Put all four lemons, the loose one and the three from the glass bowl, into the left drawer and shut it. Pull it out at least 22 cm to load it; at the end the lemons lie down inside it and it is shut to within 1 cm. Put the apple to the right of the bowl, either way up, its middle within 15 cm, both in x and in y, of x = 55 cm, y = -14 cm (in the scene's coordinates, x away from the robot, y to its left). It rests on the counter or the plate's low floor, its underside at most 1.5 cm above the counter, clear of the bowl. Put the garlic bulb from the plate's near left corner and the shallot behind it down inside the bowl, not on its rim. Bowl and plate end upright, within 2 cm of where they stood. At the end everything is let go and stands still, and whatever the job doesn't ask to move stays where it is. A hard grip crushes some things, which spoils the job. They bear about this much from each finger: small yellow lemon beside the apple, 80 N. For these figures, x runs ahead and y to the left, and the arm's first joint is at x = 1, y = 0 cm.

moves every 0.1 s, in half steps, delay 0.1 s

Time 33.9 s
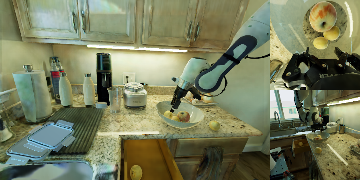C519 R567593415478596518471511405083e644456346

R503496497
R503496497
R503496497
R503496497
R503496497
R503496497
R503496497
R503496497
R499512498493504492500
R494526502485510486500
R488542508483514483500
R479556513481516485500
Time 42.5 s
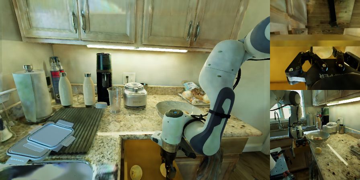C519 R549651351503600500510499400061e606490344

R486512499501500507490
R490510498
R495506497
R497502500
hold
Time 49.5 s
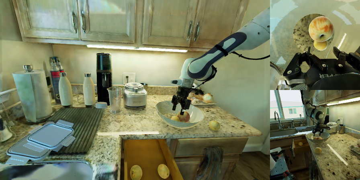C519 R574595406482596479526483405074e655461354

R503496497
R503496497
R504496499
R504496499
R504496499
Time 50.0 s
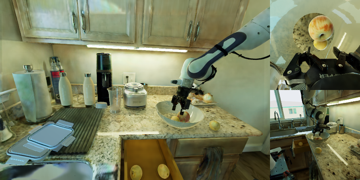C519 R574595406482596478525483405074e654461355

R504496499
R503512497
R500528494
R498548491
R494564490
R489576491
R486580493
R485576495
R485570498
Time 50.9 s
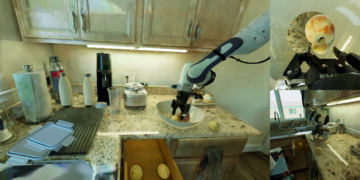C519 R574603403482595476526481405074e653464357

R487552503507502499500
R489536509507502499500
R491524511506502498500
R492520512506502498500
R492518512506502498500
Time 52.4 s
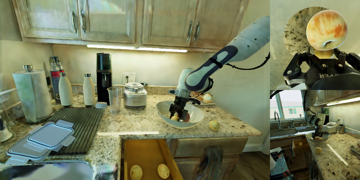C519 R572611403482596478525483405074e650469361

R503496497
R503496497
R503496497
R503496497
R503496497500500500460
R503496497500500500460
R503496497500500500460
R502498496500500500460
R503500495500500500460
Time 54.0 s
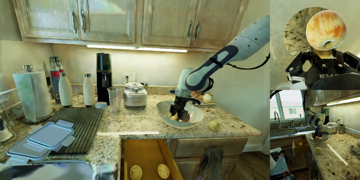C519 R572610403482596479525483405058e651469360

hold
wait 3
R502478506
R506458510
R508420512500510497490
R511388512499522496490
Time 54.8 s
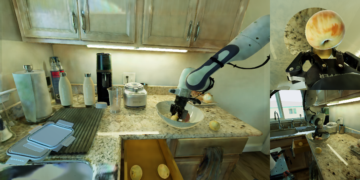C519 R572609403481596479524484404058e651467359

R493366482498538491490
R475354456498548486490
R453374422498560483490
R437396401498566483490
R422424383500572482490
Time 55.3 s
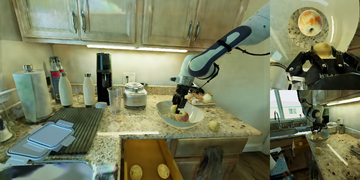C519 R566587398481597485492483402058e650455346

R411442373500576482490
R401458374502576485490
R395468377502576487490
R396488384504578486490
R397508391504580486490
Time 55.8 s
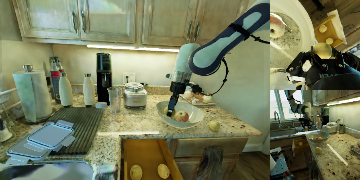C519 R550580374486598490451484414058e641448332

R406540407504582486490
R412566420504582486490
R422604444501582486490
R427636462501584486490
R439664484501580486490
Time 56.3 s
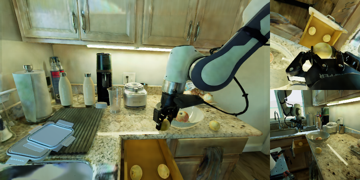C519 R537588354493600498413493451058e629451326

R449682502501576486490
R456682520502554490490
R460676533502536493490
R460666543503518497490
R461660550504508499490
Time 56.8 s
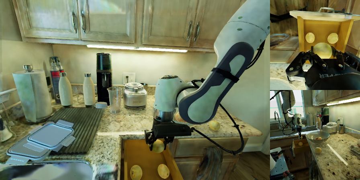C519 R534619352500600498401499489058e611469332

R461656550
R461654547
R462638541
R465622536
R467598532
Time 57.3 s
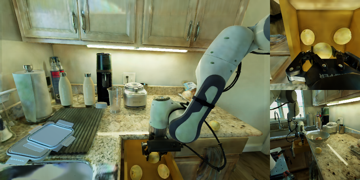C519 R533640358500600498400500492058e603486337

R470580529504496499490
R472556522504494499490
R476538518504494499490
R481526514504492499490
R484520512504492499490
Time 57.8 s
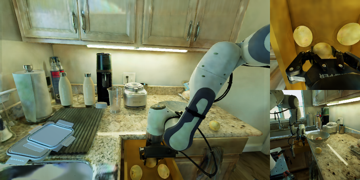C519 R531650360499600498400499493058e600496339

R487518509504492499490
R487518509504492499490
R491518508503492497490
R494514505503494497490
R498508504
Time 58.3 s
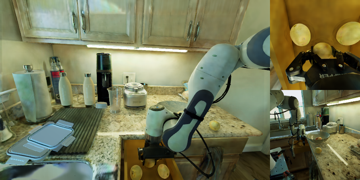C519 R529652361499600499400499491058e599498338

hold
R503496503
R504494502
R504494499
R504496499
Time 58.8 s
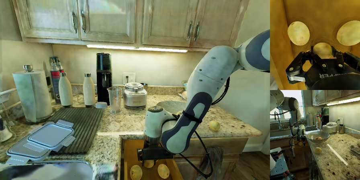C519 R528653362500600500401500489058e598500338

R505496496
R503496497
R503494497
R503494497
R503494497
R503494497500502500514
R503494497500502500513
R503496497500502500513
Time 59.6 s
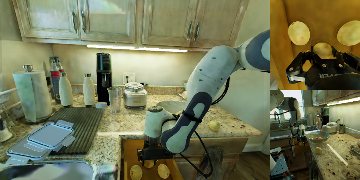C519 R528653362500600500401500489060e598500338

R503496497500502500507
R505498496
R505500496
R505502496
hold
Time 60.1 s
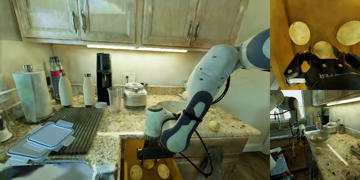C519 R529652362500600500401500489070e598499338

hold
hold
hold
hold
hold
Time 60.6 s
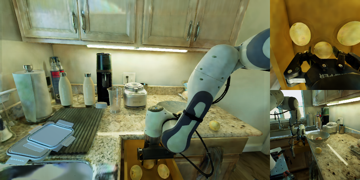C519 R529652362500600500400500490070e598498337

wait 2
R499482496
R499462490
R501428483
R503400476
R508378469
R514366464
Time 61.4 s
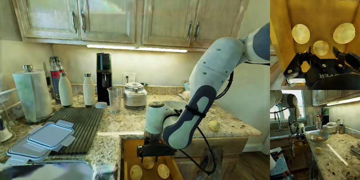C519 R528644360499600501400499490070e600492336

R521362460
R523362459
R524362463496494495500
R522362467496490495500
R527352479496474495500
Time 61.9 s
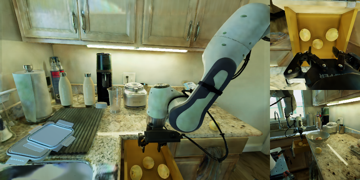C519 R528621355499600502401499490070e607473331

R535340491496462498500
R560340511496450498500
R583342526496444498500
R614366539497436497500
R636386546497430497500
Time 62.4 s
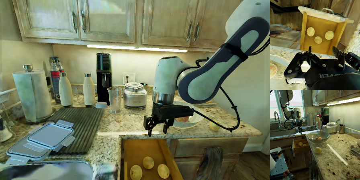C519 R534594356500600501405500467070e622456326

R651414551497428500500
R658434553497428500500
R663454556497432500500
R661464556498436501500
R658474559500440503500
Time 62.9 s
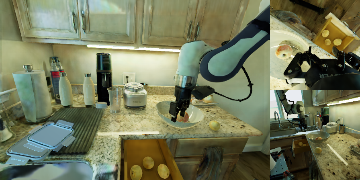C519 R562580367501600500426501433070e640443319

R652480561500442503500
R649486567501442504500
R645490572502444506500
R644494574504442507500
R644498576504440507500
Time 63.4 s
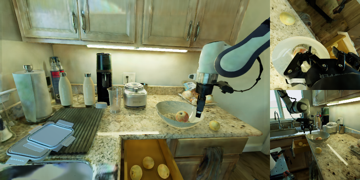C519 R592579378503600498451500413070e651438313

R642504575504434507500
R639510578502428506500
R634526577502430506500
R628540577502434506500
R603560569504444505500
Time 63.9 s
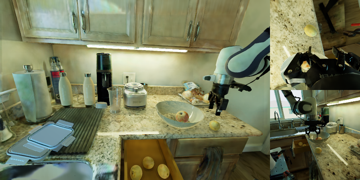C519 R621581390502600498487498401070e657438313

R581580562504452505500
R545584548504460505500
R520580538503468503500
R502556533503476503500
R494534532503484503500
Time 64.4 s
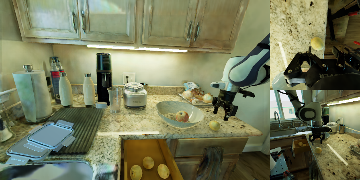C519 R635593394501600498509498400070e657440322

R493514535504488502500
R493504538505492503500
R493502538505492503500
R492502536505492503500
R495504531504494502500
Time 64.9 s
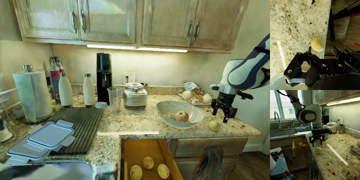C519 R635595395501600499513499401070e656441326

R497508521
R498508510
R498506504
hold
R497498497
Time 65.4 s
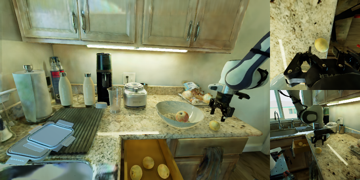C519 R635597399500600500515500401070e656443328

R499496496
R500496497
R500496497
R500496497
R500496497
R500496497
R500496497
R499512493500500500508
R496526490500500500508
R497546487500500500506
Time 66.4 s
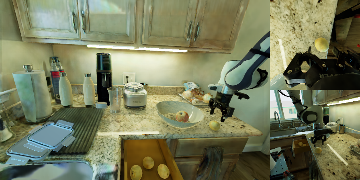C519 R634597399500600500516500401075e656443329

R495562486
R495572488
R496574493
R496570495
R497564500
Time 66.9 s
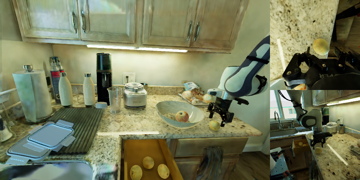C519 R634605397499600501516501401078e654446335

R495546504
R495532507
R495520510
R497512508
R495510507
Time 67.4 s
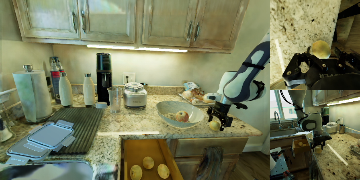C519 R634610396499600500516500401078e653449340

R497510505
R497512503
R498510501
R498508501
hold
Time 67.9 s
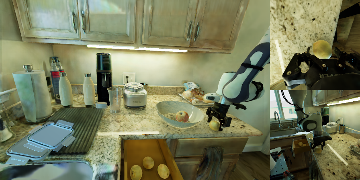C519 R633612397500600500516500401078e652450341

hold
R504498502
R503496500
R502496499
hold
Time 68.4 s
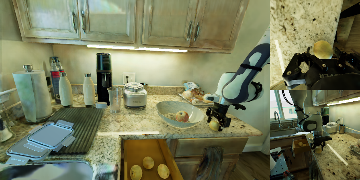C519 R633612397500600500516500401078e652451342

hold
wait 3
R502496499500500500460
R502496499500500500460
R502496499500500500460
R502496499500500500460
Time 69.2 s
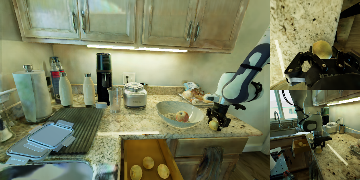C519 R633612397500600500516500401062e652451342

R502500496498500501460
R502500496497500500460
R502500496497500500460
R502500496
R502500496
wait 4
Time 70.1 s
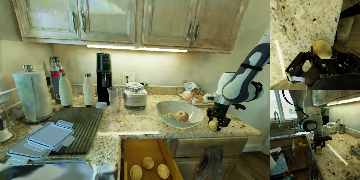C519 R633612397500600500515500401059e652451342

hold
hold
hold
hold
hold
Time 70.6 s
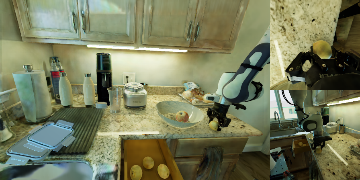C519 R634612397500600499515499401059e652450341

R497478503
R497456503
R498416504503508500490
R498384504503516500490
R485350495504532502490
R470330478504544502490
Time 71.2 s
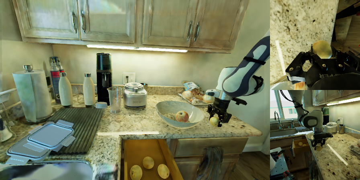C519 R633603398501600498512498401059e654446334

R435338456504554502490
R405354437506560500490
R374392419504564499490
R357426410503568500490
R349460409503568500490
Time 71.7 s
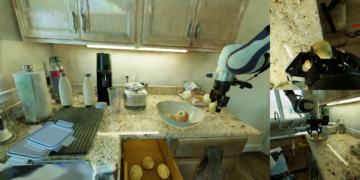C519 R616575389501600499477499403059e657437309

R349484412501566502490
R348504417501562502490
R345514423500558503490
R339520428500554503490
R332526432500552503490
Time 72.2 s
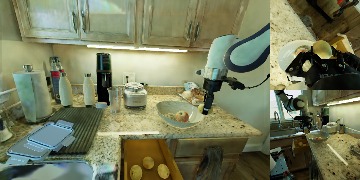C519 R592573373501600500447501415059e654436304

R326534434500554503490
R324542436500554503490
R323552437500556503490
R321562438498558504490
R324580438498564504490
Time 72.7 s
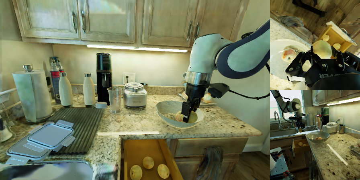C519 R565576358502600501423502436059e645440311

R327594439498566504490
R341620445498564504490
R353642450498558504490
R385670468500556503490
R411690480501554504490
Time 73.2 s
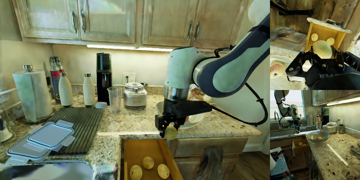C519 R541590345502600500405501468059e628450323

R438694487501542504490
R457688487503530503490
R469678482503518503490
R472668477504510505490
R474662473504506505490
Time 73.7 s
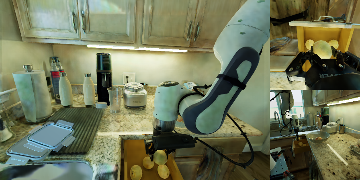C519 R534620341502600498401502488059e609469329

R477660470504504505490
R478644474505504503490
R479628479507502505490
R480604486507502505490
R481586490507502505490
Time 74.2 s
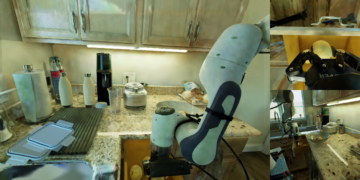C519 R534645335502600498401502489059e599486329

R483560496505502506490
R486542499505502506490
R487528501504502505490
R490522501505502503490
R492520499505500503490
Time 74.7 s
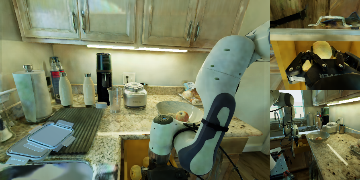C519 R532650334502600498401501490059e596491329

R496522498
R497522497
R497518497
R497510500
R497502503
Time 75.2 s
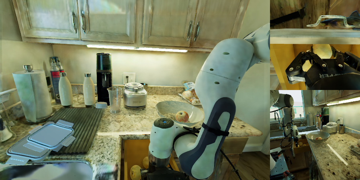C519 R532653334501600500401501490058e595493327

R498496504
R500494503
R501496502
R502496499
R503496497
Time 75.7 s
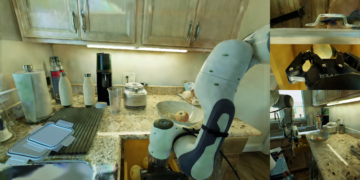C519 R531653335500600500401500490058e594494327

R503496497
R503496497
R503496497
R503496497
R503496497500500500514
R503496497500500500513
R503496497500500500513
R503496497500500500508
R504496499
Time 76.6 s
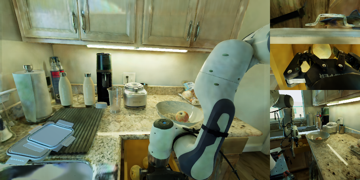C519 R531653335500600500401500490072e594494327

R504498499
R504500499
hold
hold
hold
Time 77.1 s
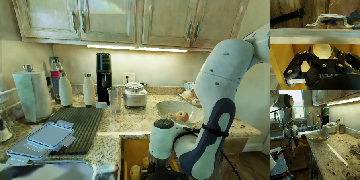C519 R531652334500600500401500490072e595492327

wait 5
R500478500
R500456500
R500420500
R503390497
R507366496503502497500
R514352495506502495500
R519342473517502496500
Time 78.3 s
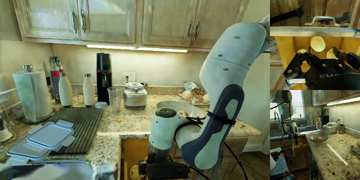C519 R529636335497600503401497489072e599480322

R522338449527502495500
R523376398534502497460
R522414358537502497460
R521470336540502497460
R518514335540502497463
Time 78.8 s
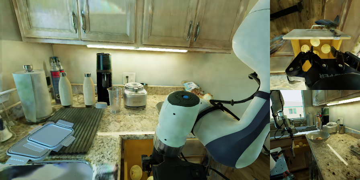C519 R529615321496598519401498490054e605465306

R509568367544502499472
R500610399545502500481
R488650452545500503491
R475678490544500502500
R466674525540500503500
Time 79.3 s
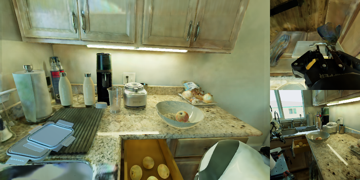C519 R535626294496591541400500491021e601471279

R460660543537498502500
R458622558528498502500
R457588564521496503500
R458552571513496502500
R461530574510496502500
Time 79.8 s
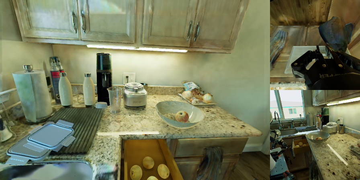C519 R534649302496584555400501492022e593493268

R467520574
R469518574
R471516594
R469514623
R467512648504496499500
